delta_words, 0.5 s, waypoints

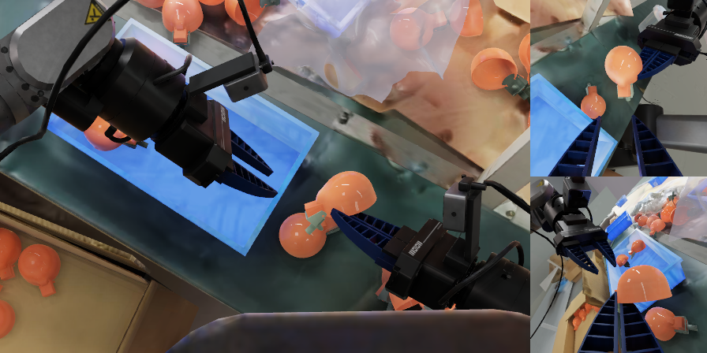R 90 755 180, -82 19 54, 52 66 55, 2. L -3 748 225, 72 60 -35, 11 -59 -80, 38. Camera 930, 0 96 29, 100 0 0

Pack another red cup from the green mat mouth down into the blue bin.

R right 1 up 8 away 2 tipaway 14 ccw 8 tipleft 3 close 2 L right 18 up 5 near 13 tipnear 4 ccw 4 tipright 4 open 1
